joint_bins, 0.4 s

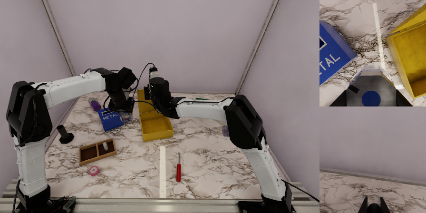R joints 52 131 105 17 39 5, 484 34 238, 97 21 -12, 21 -98 0, 16. L joints -36 114 102 -61 -8 -26, 383 163 145, 34 -6 -94, -14 -99 1, 58. Camera -163 4 643, 76 -1 -65, 0 -100 2

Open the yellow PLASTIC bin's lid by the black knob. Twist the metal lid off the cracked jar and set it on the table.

119 162 177 119 119 125 0 128 128 129 127 128 128 44
